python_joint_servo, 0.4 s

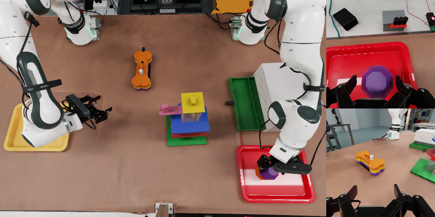R joints 0 43 8 -85 39 84 -142, 512 -276 157, -63 62 -47, 69 72 2, 87. L joints -15 45 12 -90 -17 163 11, 820 482 102, 48 -2 -88, -7 -100 -1, 87. Camera 874 25 1039, -35 -3 -93, -1 100 -2
right.servo_j([-0.008, 0.750, 0.132, -1.486, 0.686, 1.465, -2.475])
right.gripper.move(0.087)
left.servo_j([-0.263, 0.777, 0.215, -1.563, -0.305, 2.836, 0.198])
left.gripper.move(0.087)

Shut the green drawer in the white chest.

right.servo_j([-0.008, 0.750, 0.132, -1.486, 0.686, 1.465, -2.474])
left.servo_j([-0.375, 0.420, 0.285, -1.810, -0.155, 2.651, 0.254])
